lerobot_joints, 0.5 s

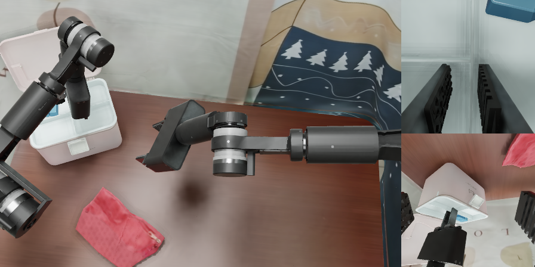R joints -14 92 -9 -88 -119 -46 25, 458 111 217, 17 59 -79, -96 26 -1, 79. L joints -124 -95 121 -75 -7 118 -147, 574 335 126, -10 20 -97, 90 44 0, 20. Camera 70 -43 1045, 46 5 -89, 11 -99 0
{"right_j1.pos": -14.2, "right_j2.pos": 92.4, "right_j3.pos": -8.9, "right_j4.pos": -87.7, "right_j5.pos": -119.4, "right_j6.pos": -45.9, "right_j7.pos": 24.5, "right_grip.pos": 99, "left_j1.pos": -123.8, "left_j2.pos": -95.0, "left_j3.pos": 121.3, "left_j4.pos": -75.5, "left_j5.pos": -6.5, "left_j6.pos": 117.9, "left_j7.pos": -146.6, "left_grip.pos": 25}

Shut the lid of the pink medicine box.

{"right_j1.pos": -16.4, "right_j2.pos": 91.4, "right_j3.pos": -11.2, "right_j4.pos": -101.5, "right_j5.pos": -132.3, "right_j6.pos": -52.2, "right_j7.pos": 40.1, "right_grip.pos": 100, "left_j1.pos": -126.2, "left_j2.pos": -93.1, "left_j3.pos": 136.9, "left_j4.pos": -78.1, "left_j5.pos": -2.9, "left_j6.pos": 117.6, "left_j7.pos": -132.4, "left_grip.pos": 25}
